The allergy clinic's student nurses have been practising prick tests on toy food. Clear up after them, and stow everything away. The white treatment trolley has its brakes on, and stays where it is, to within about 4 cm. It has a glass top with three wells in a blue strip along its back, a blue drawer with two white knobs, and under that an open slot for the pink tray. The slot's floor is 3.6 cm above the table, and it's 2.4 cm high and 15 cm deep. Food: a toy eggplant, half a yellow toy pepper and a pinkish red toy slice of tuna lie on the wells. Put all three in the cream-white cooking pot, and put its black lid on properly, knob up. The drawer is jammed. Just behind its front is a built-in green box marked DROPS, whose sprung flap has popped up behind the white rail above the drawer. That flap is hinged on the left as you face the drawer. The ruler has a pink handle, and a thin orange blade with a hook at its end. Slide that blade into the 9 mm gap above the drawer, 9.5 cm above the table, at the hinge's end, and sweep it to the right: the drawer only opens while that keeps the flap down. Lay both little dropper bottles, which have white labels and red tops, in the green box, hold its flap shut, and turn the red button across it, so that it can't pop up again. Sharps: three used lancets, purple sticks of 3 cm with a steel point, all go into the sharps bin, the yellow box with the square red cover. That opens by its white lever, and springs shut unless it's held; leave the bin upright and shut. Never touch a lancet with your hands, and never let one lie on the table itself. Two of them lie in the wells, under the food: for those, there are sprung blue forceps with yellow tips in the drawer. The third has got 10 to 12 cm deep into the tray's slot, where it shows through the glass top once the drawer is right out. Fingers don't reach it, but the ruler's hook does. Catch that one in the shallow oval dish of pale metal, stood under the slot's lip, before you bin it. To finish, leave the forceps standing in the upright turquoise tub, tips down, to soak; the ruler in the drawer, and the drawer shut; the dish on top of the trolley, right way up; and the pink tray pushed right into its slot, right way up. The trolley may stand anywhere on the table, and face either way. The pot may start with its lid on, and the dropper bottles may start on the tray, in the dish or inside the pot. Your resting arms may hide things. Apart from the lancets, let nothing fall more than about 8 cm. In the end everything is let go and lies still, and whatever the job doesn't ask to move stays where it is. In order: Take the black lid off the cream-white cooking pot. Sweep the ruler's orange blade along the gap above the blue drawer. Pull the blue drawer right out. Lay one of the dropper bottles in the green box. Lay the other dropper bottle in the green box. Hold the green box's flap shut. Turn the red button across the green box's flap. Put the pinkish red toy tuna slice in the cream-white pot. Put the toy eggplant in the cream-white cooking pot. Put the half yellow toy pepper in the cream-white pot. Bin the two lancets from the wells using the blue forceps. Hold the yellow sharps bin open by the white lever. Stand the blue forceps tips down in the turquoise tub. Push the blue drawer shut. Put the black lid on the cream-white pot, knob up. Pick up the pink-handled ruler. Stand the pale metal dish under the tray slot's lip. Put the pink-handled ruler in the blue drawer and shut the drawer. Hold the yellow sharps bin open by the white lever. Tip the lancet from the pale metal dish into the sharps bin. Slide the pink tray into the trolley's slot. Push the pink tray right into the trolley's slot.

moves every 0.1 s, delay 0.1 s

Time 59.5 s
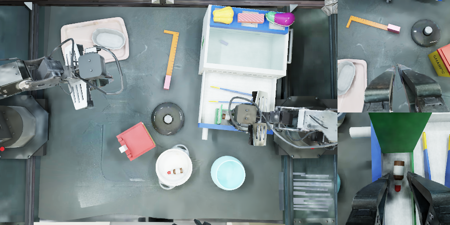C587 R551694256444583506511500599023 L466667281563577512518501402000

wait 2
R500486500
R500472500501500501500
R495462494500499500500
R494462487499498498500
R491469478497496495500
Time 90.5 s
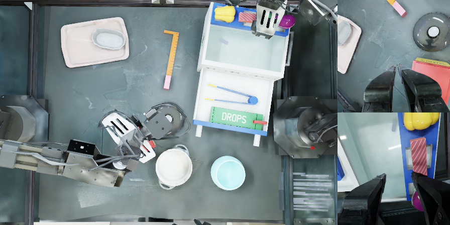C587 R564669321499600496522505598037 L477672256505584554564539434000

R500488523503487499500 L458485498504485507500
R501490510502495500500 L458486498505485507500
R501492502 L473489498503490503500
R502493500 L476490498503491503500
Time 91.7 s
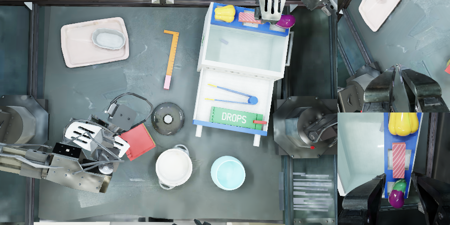C587 R565666327500600499510502599037 L453667256471577557574556462000

L490494499501496500500
L490494499502496500500
L491494499502497500500
L494495499
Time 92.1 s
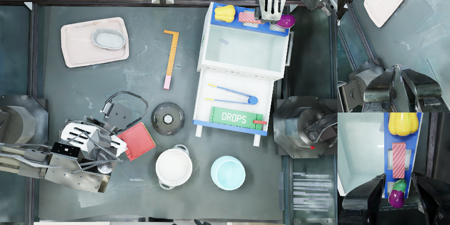C587 R564666327500600498510502599037 L450666256468576557574557465000

L497495499
L498496499
L498496499
L498496499
L499496499
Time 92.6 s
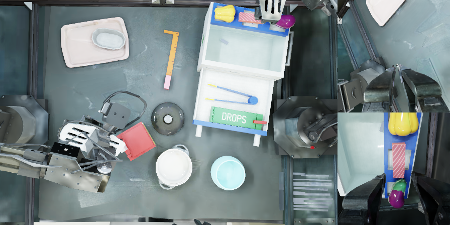C587 R564666327500600498510502599037 L449666256467575557574558466000

L499497499
L500498500
hold
hold
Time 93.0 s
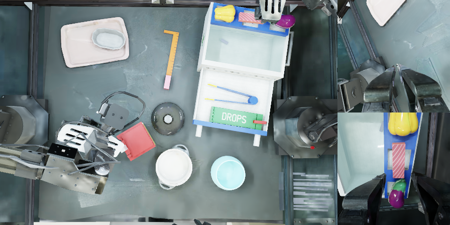C587 R565666327500600498510502599037 L449665255468575557575557467000

hold
R501510500
R502518499500501499500
R503520498
R504521497
R503522497
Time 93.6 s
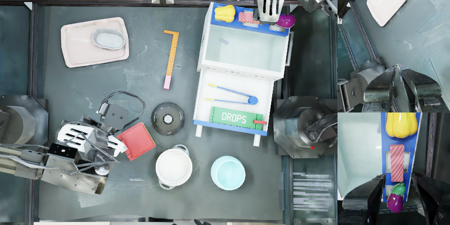C587 R564669328499600500510500599037 L449665255468575557575557467000

R503521497499500498500
R503518498
R503518497
R502517497
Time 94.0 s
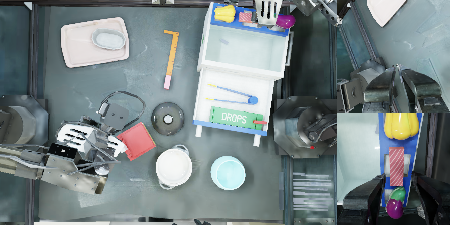C587 R565673328499600502510498599037 L449665255468575557575557467000

R502519497
R502519497
R502518497
R502514497
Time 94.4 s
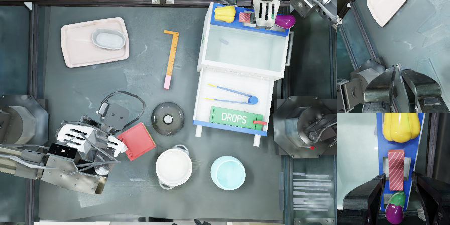C587 R565676329499600502510498599037 L449665255468575557575557467000

R502512496
R502510496
R502510496
R502511496
R502510496
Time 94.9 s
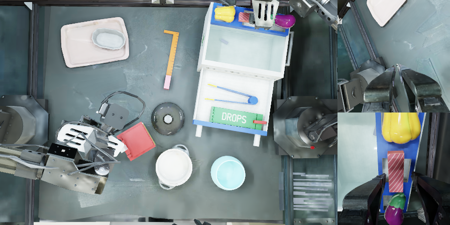C587 R565677329500600501510499599037 L449665255468575557575557467000

R501507497
R500504498
R500502499
hold
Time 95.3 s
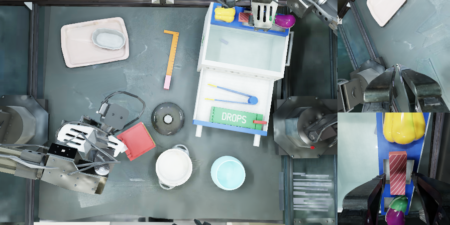C587 R565679328501600500510500599037 L449665255468575557575557467000

hold
hold
R500500500501500500476
R500500499501500500476
R500500500500500501486
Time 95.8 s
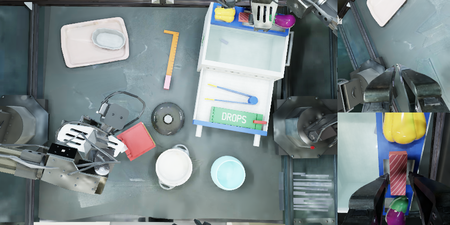C587 R565679328501600500511500599026 L449665255468575557575557467000

R500499499500500501491
R500499499500500501491
R499499499500500501491
hold
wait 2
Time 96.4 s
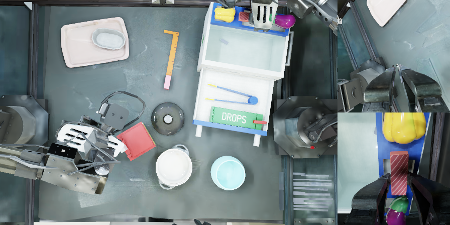C587 R565679328500600500511500599024 L449665255468575557575557467000

hold
R499484500501500500490
R499469500502500501490
R492467491503498501490
R486474481503496501490
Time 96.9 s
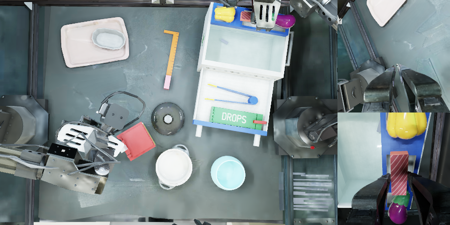C587 R566675326500600499511501599024 L449665255468575557575557467000

R480486472502495501490
R480494467502494500490
R481500466502495500490
R480501466502494500490
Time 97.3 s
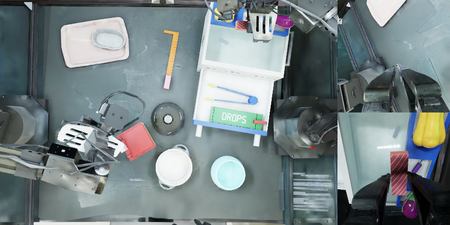C587 R559671315499600501504499600024 L449665255468575557575557467000

R481501467502495500490
R481501466502494500490
R481501467502494500490
R482501467502494500490
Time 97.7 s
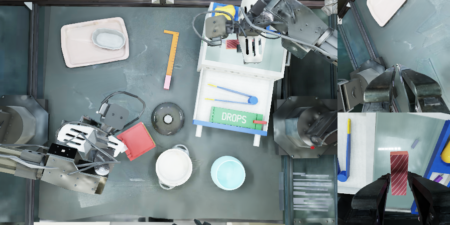C587 R552671302499600502497498600024 L449665255468575557575557467000

R481500467502495500490
R481500466502495500490
R480499466502494500490
R481500467502494500490
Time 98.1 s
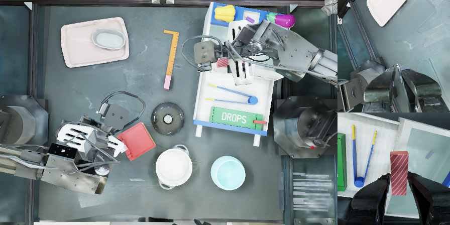C587 R545672290498600503490497599024 L449665255468575557575557467000

R480501467501494500490
R479502467501495499490
R479502467502495499490
R477501468502494499490
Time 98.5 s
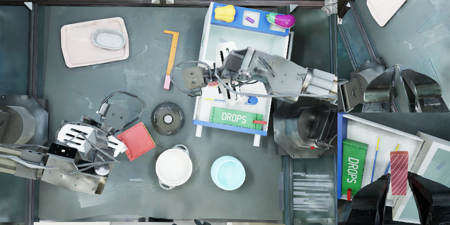C587 R539673277499600503484497599024 L449665255468575557575557467000

R476499468502494501490
R476499468502494501490
R475500467502494501490
R474501467502494501490
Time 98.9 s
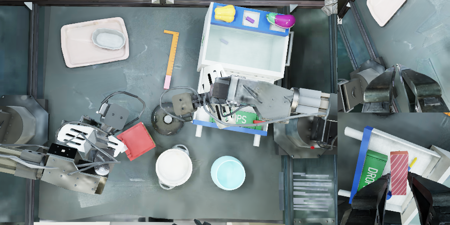C587 R532673265499600504476496597024 L449665255468575557575557467000

R475503467502495501490
R475504467503495501490
R476505467502494501490
R475506467502494502490
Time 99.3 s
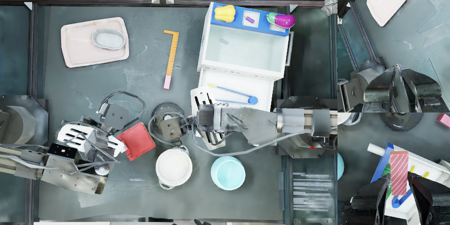C587 R526676253499600505469495595024 L449665255468575557575557467000

R475508468502494502490
R475510467502494502490
R475510468502495502490
R476511468502495502490
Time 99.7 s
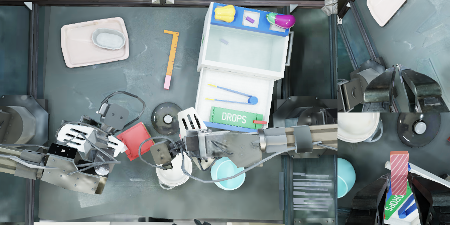C587 R520679243499600506464494593024 L449665255468575557575557467000

R476513468502494502490
R476515469502494502490
R482509480502496502490
R484508482501497502490
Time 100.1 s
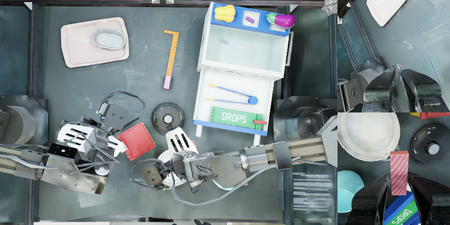C587 R514685232498600507457493590024 L449665255468575557575557467000

R484509483501498502490
R483510482501497502490
R487505486501497502490
R489504489501498502490
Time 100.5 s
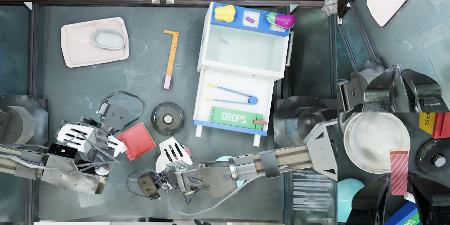C587 R511689226498600508453493588024 L449665255468575557575557467000

R489503491
R489503491501499502490
R489502491501498502490
R490502492501498502490
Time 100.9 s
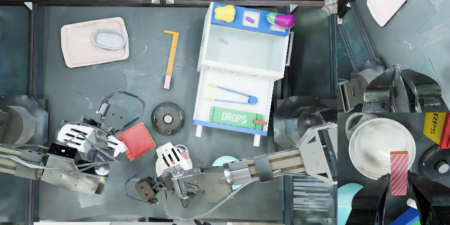C587 R509691224499600508452492588024 L449665255468575557575557467000

R491501492501499502490
R490501492501499503490
R490500492501499503490
R492499494
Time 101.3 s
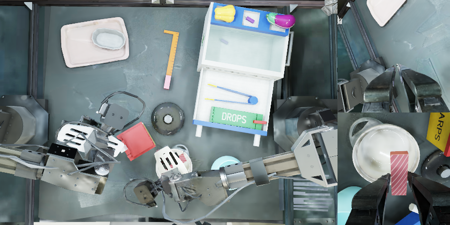C587 R508693221498600508451492587024 L449665255468575557575557467000

R493497496
R493496498
R493496499
R493496499
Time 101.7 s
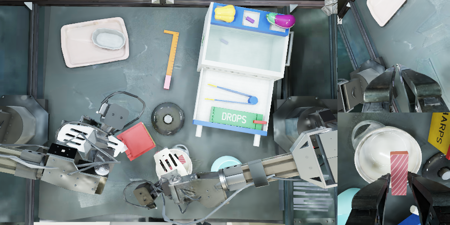C587 R508694221498600508451492587024 L449665255468575557575557467000

R495497499
R497498499
hold
hold
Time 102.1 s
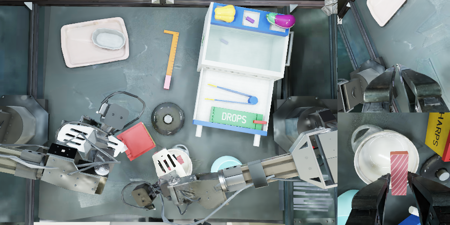C587 R506693220496600509451490587024 L449665255468575557575557467000

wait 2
R501511500
R502523500
R503529501
R504530501
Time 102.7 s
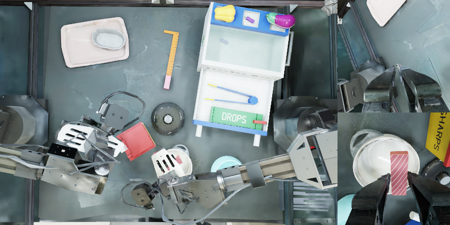C587 R505698220495599509451490587024 L449665255468575557575557467000

R505521501
R505519501
R505517502
R507520502501499497490
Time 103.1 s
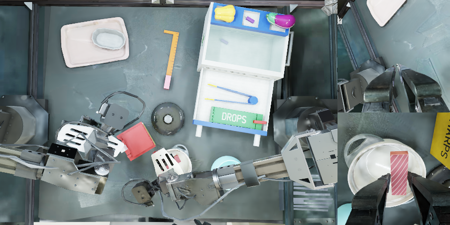C587 R504702220493599509451489587023 L449665255468575557575557467000

R509518502501499496490
R509516503501500496490
R505512502
R504512501
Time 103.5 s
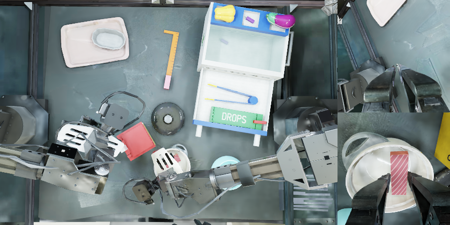C587 R505706220495599509451490586023 L449665255468575557575557467000

R505513502
R505513501
R505509502
R506507502
